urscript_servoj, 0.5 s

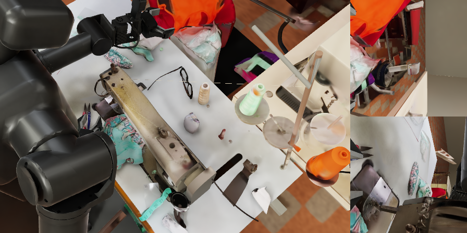R joints 30 -18 55 -92 11 -8 -20, 117 106 55, 69 62 -38, 67 -74 1, 46. L joints 0 9 -4 -89 9 12 -5, 569 225 150, 95 -16 -26, -16 -99 3, 107. Camera 48 -454 1085, 27 33 -90, 78 -63 0
servoj([0.5310, -0.3120, 0.9593, -1.6129, 0.1869, -0.1459, -0.3419]) # right
rq_move(144) # right
servoj([-0.0048, 0.1635, -0.0765, -1.5489, 0.1586, 0.2098, -0.0834]) # left
rq_move(0) # left

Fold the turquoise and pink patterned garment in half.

servoj([0.5951, -0.3116, 0.8877, -1.5702, 0.1559, -0.3007, -0.5077]) # right
rq_move(121) # right
